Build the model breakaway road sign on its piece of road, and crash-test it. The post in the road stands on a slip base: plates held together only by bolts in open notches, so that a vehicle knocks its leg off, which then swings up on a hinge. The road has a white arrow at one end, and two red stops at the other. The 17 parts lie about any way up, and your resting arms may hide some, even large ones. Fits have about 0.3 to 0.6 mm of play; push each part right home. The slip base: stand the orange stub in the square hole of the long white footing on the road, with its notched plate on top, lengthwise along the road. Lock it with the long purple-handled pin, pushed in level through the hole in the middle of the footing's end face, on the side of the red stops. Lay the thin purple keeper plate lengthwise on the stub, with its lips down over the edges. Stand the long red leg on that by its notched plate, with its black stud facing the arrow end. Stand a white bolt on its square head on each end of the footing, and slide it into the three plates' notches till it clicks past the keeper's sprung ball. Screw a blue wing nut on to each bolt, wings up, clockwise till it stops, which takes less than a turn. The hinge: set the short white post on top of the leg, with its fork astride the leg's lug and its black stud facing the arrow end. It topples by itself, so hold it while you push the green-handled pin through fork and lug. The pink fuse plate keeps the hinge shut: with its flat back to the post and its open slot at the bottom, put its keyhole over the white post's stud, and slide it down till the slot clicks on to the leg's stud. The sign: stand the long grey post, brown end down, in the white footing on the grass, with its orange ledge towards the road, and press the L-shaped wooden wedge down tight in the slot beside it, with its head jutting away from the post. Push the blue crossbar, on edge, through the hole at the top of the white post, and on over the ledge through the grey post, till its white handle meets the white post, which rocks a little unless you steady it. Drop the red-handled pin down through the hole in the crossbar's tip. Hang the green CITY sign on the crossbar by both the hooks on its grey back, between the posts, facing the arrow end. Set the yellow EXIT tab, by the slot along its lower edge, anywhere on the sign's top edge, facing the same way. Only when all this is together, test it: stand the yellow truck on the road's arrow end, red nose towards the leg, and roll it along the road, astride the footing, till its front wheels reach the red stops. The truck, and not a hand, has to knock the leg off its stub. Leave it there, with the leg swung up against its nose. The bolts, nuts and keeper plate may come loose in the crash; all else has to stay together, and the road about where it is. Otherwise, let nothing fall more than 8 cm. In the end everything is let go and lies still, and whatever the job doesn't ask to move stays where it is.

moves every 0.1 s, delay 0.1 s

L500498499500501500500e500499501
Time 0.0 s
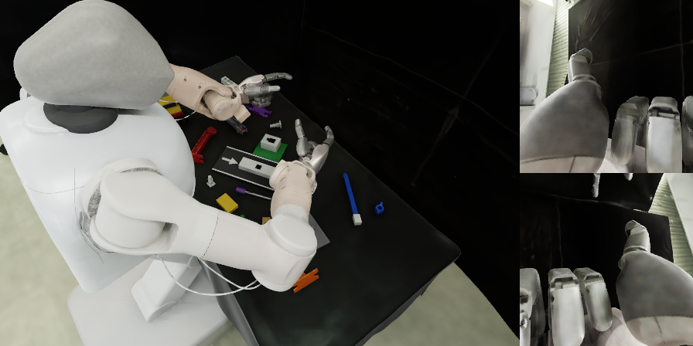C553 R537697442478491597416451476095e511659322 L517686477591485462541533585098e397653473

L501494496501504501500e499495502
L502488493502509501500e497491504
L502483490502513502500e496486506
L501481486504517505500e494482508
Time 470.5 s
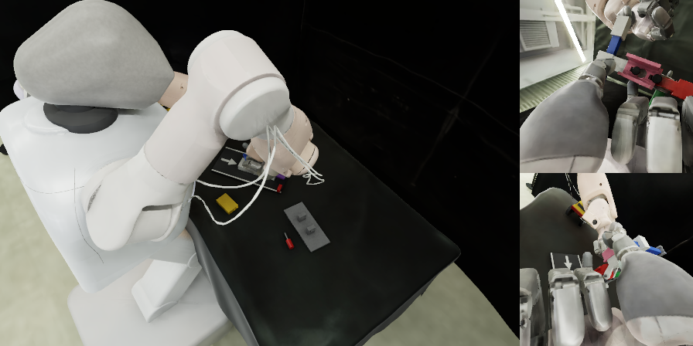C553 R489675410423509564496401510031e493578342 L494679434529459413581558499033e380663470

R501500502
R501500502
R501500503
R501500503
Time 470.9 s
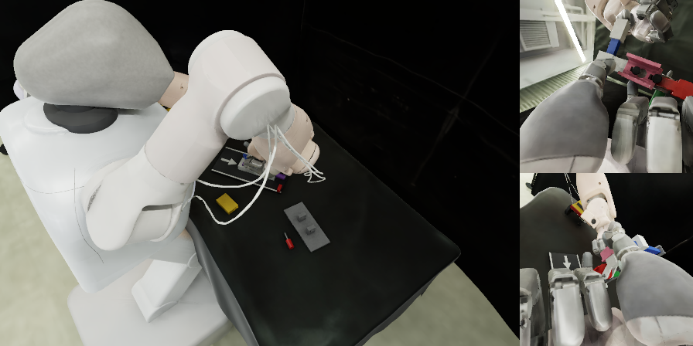C553 R490675411423510564496401510031e494578342 L494679434529459413581558499033e380663470

hold
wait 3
R500500499
R499500497
R499500497
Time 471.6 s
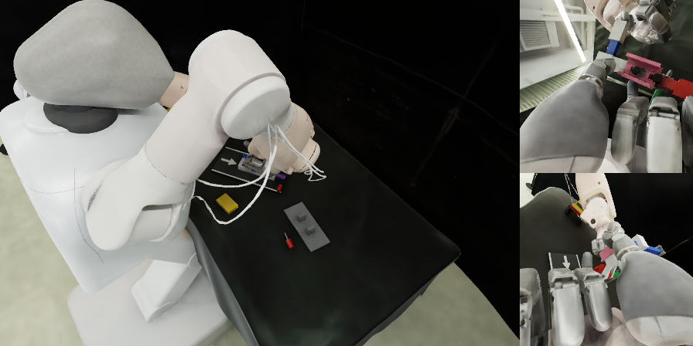C553 R490675411423510563496401510031e494578342 L494679434529459414581558499033e380663470

R499500498
R499500497
R499500497
hold
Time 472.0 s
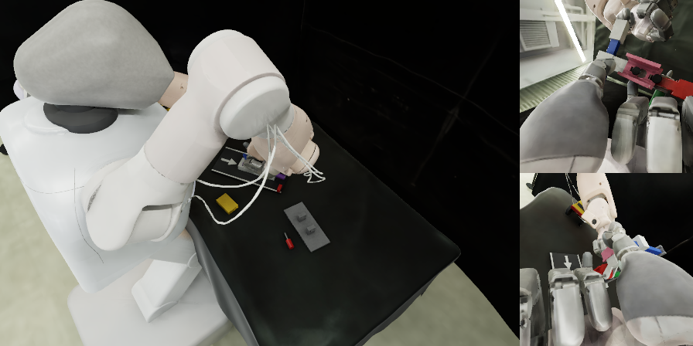C553 R490675410423510564496401510031e493578342 L494679434529459414581558499033e380663470

hold
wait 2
R499501500
R499502501
R500501502
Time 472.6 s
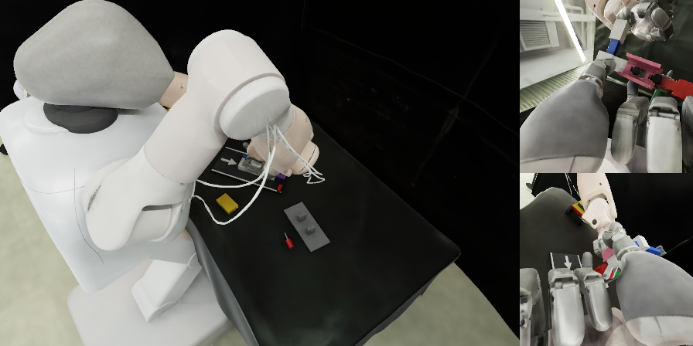C553 R490675410423510564496401510031e493578342 L494679434529459414581558499033e380663470

R501500503
R501500503
R501500502
R502500502
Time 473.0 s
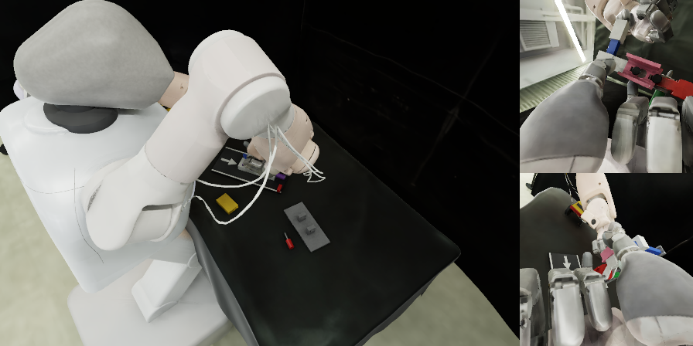C553 R490675411423509564496401510031e494578342 L494679434529459414581558499033e380663470

R502500502
R502500504
R502500505
R501500505e504502497
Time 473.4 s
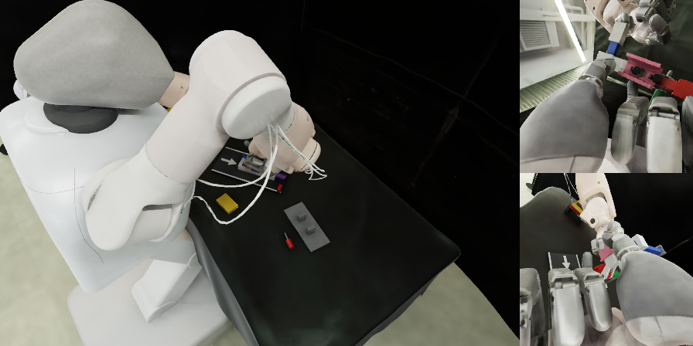C553 R490675412423510563496401510031e494578343 L494679434529459414581558499033e380663470

R502500505e504502496
R504500505
R504500504
R504500505
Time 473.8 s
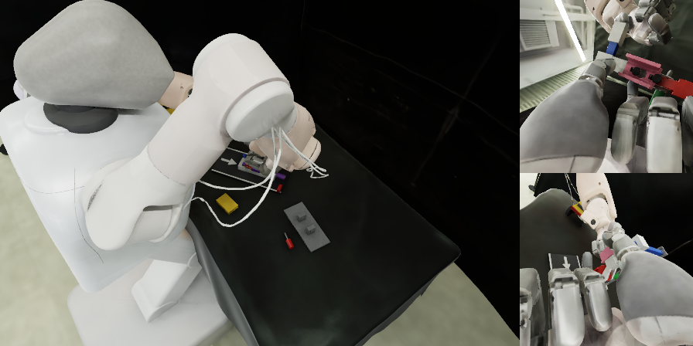C553 R490675413422509562497401511031e495579342 L494679434529459414581558500033e380663470

R504500506
R505500507
R506500508
R506500509
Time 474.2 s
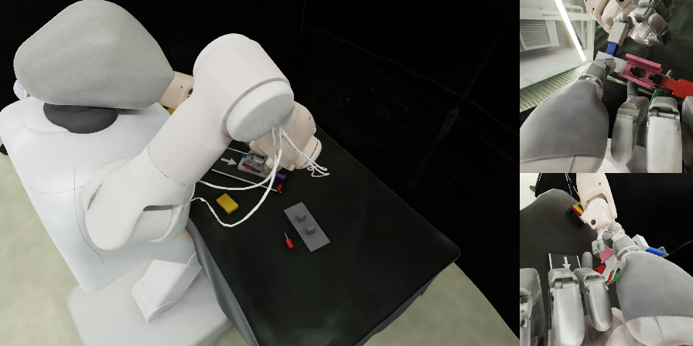C553 R490675413422509562497401511031e495579342 L494679435529459414581558500033e380663470

R506500509 L499500498
R506501510501503499500 L499500498
R507501511501503499500 L499500498
R507501511 L499501498
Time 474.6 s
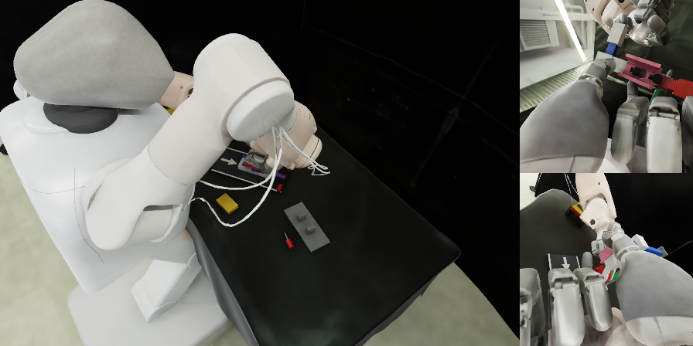C553 R490675414422509562497401511031e495579343 L494679435529459414581558500033e380663470

R506501510 L499501498
R506502509 L499501497
R506502508 L499501497
R506502508 L499501497
R506502508 L499501497
R505502508 L500501498
R505502508 L500501498
R506502508 L499501497
R506502507 L499501497
R506502508 L499501498
R506502508 L499501498
R506502508 L499501498
R506502507 L499501498
R506502507 L499501497
R505502505 L499501497
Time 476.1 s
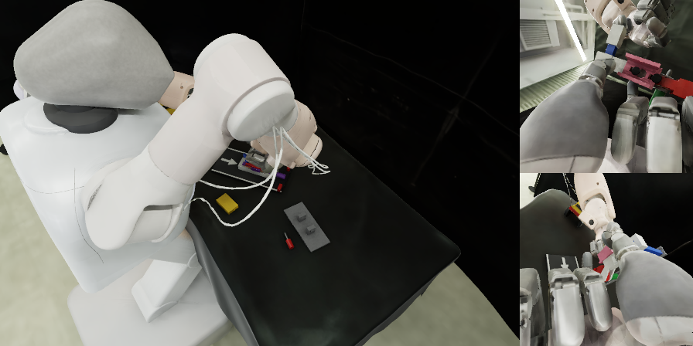C553 R491675415422509562497401511031e495580343 L494679435530459414581558500033e380663470

R504502503 L499501498
R504502503 L499501498
R504501502 L499501497
R503501500 L499501498
R503501500 L499501498
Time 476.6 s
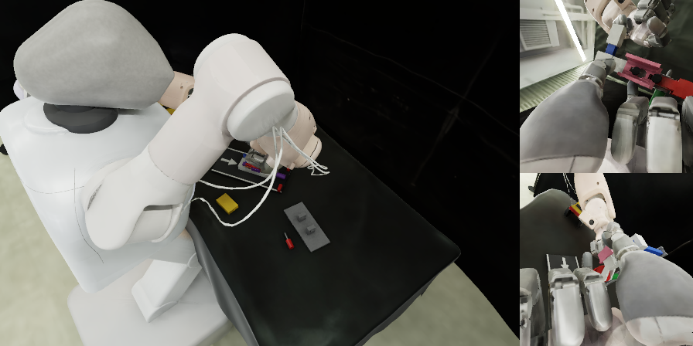C553 R490675414422509562497401511031e495580343 L494679434529459414581558500033e380663470

R503500501
R503500501
R502500500
R502500499
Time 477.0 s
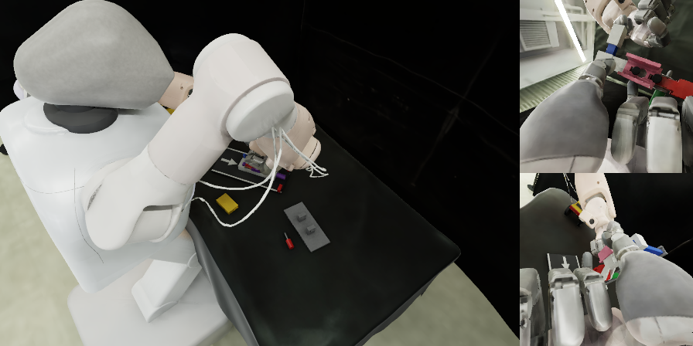C553 R490675413423509563497401511031e495579342 L493680434529459414581558499033e380663470

R502500499
R501500499
R500500498
R500500498
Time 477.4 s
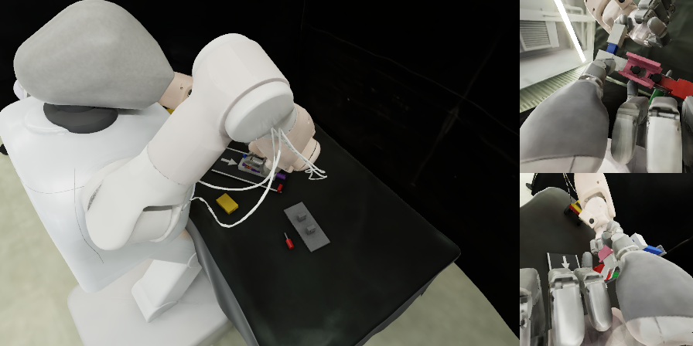C553 R490675413423509563496401510031e495579342 L493680434528459413581558499033e380663470

R500500499
Re503501495
Re503501495
hold
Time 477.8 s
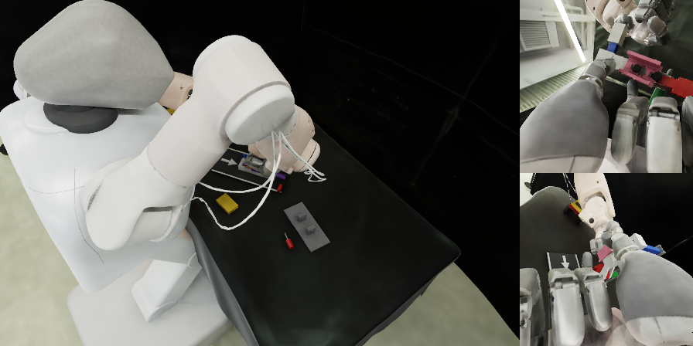C553 R491675412424510564496401510031e495579340 L493680434529459413581558499033e380663470

hold
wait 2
R499501497
R498501496
R499501497
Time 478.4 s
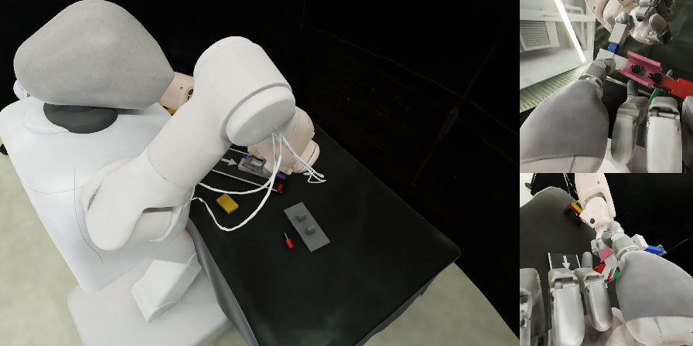C553 R490675412424509564496401510031e495579340 L493680434529459413581558499034e380663470

R500501500
R501500502
R502499503
R502499503
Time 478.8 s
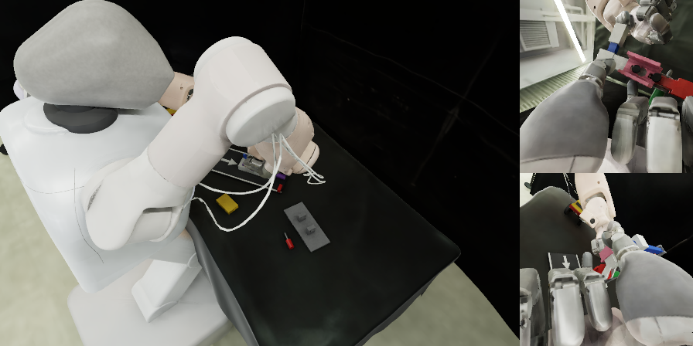C553 R490675412424509564496401510031e495579340 L493680434529459413581558499034e380663470

R502500503
R501500502
R501500503
R502500504
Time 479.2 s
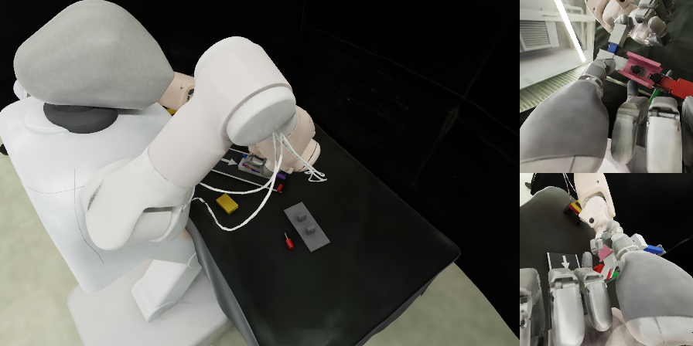C553 R491675413423510564496401510031e496579340 L493680434529459413581558499034e380663470

R502500504
R503499504
R503499505
R504500506
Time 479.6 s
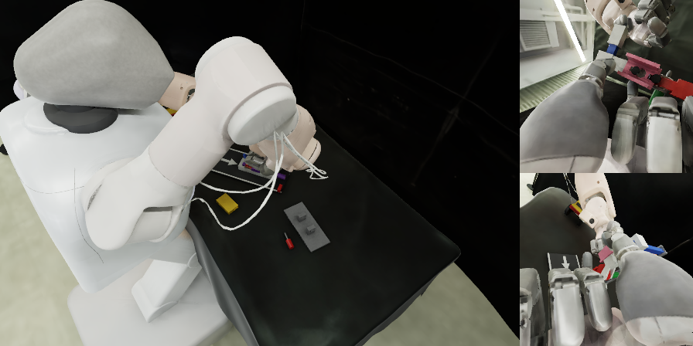C553 R490675413423509563497401511031e496580341 L493680434529459414581558499034e380663470

R504500506
R505500506e504503497
R505500506e504503497
R505500505
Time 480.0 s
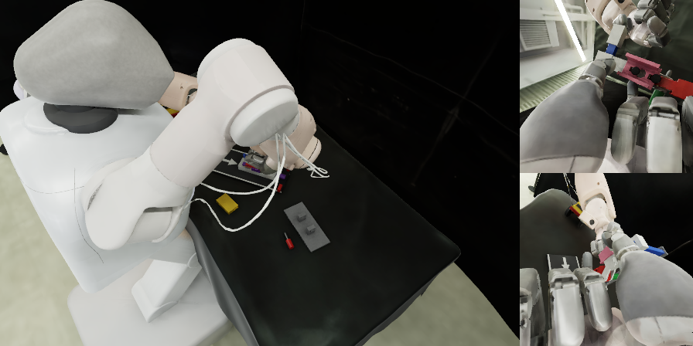C553 R490675414422509562497401511031e496580341 L494680434529459414581558500034e380663470

R505501504
R505501504
R505500504
R505500504
R505501504
R505501504
R505500504
R505500504
R505501504
R505501504
R505500504
R505500502
R504501500
R503501500
R503500500
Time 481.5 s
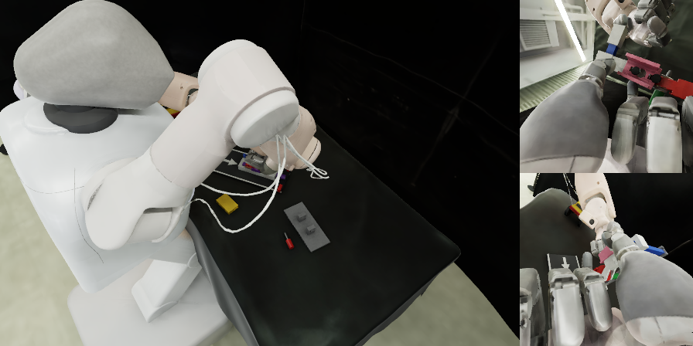C553 R490675414423509563497401511031e497580340 L494680434529459414581558500034e380663470

R502499499
R502499498
R502500499
R500500499
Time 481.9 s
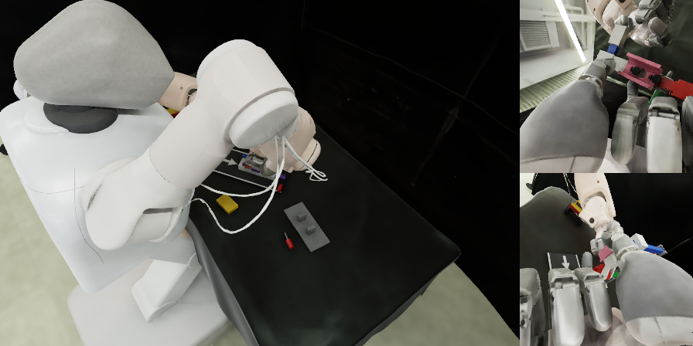C553 R491675413423510563496401511031e496580339 L493679434528459413581558499034e380663470

R500500498
R500500498
R500499498
R499500498
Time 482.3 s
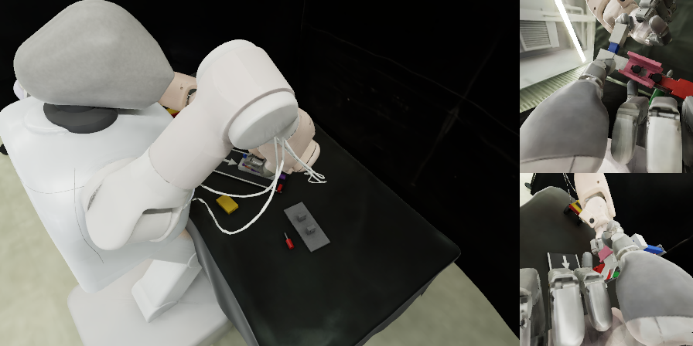C553 R490675412424509564496401510031e496579339 L493680434528459413581558499034e380663470

R499500497
R499500496
R499500498
Re503502495
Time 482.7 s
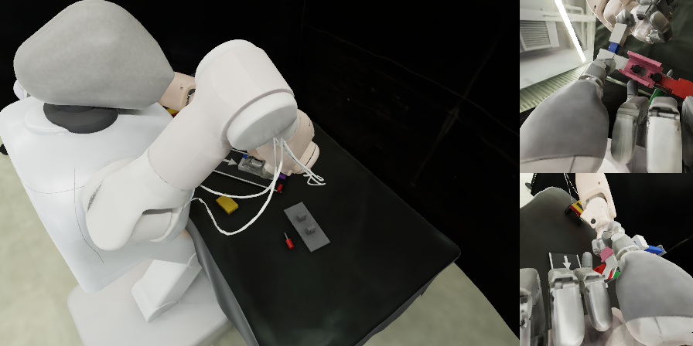C553 R490675411424510564496401510031e496579338 L493680434529459413581558499034e380663470

Re503502495
hold
hold
hold
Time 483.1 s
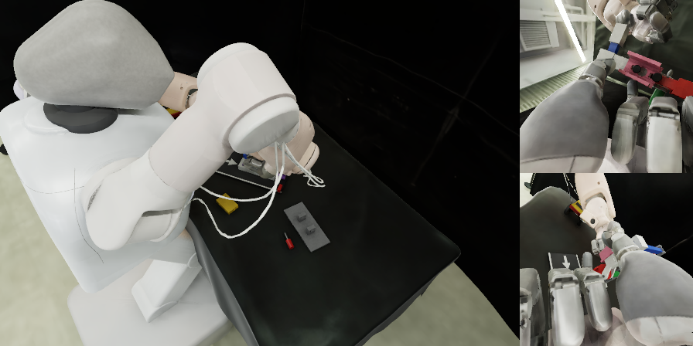C553 R490675411424509564496401510031e497579337 L493680434529459413581558499034e380663470

R500496499501499500506
R500492498502499501506
R500490501504497503500
R501490503506496503500
R503491507507497503500
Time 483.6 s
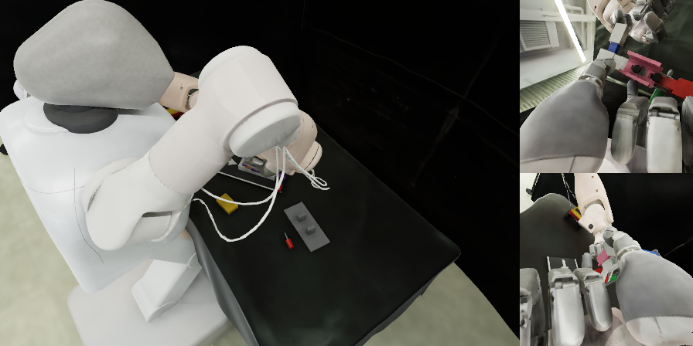C553 R490672411422505562498400506036e497580335 L493680434529459413581558499034e380663470

R504492510506497503500
R503496507503498502500
R502499504
R501499504
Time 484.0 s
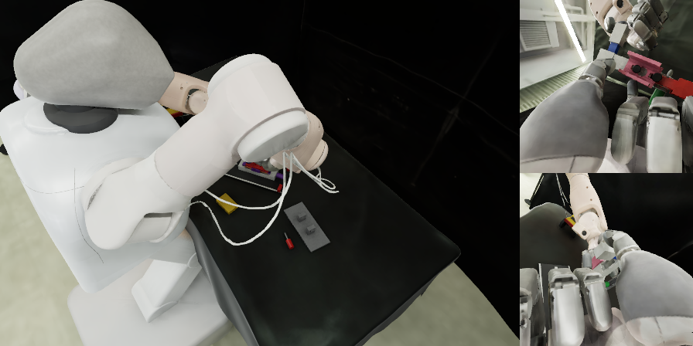C553 R491670414419499559501400499036e500582335 L493680434529459413581558499034e380663470

R501499504
R501500503
R501500503
R501499504
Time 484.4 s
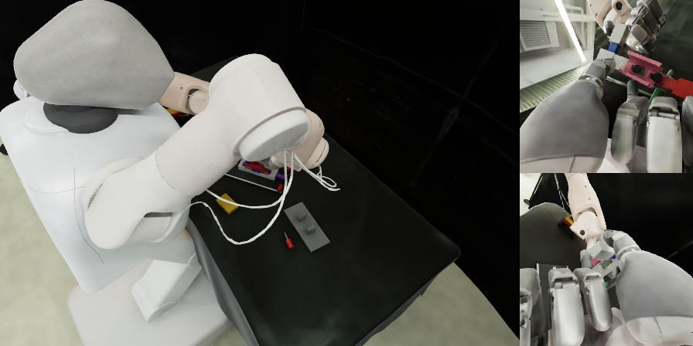C553 R492670415419498559501400499036e500583336 L493680434529459413581558499034e380663470

R501499504
R502500503
R502500503
R501500503
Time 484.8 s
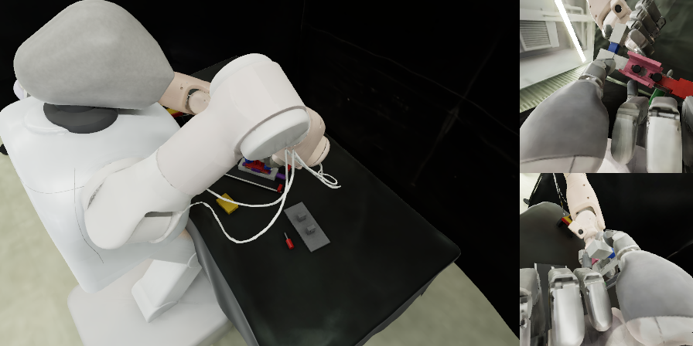C553 R492670417419498559501400499036e500583337 L493680434529459413581558499034e380663470

R500499502500500500493
R500499501500500500493
hold
hold
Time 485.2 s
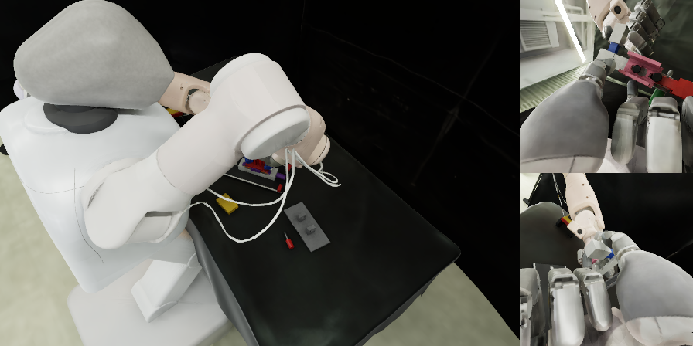C553 R493669417419498559501400499032e500583338 L493680434529459413581558499034e380663470

hold
hold
R500500500500500500487
R500500500500500500487
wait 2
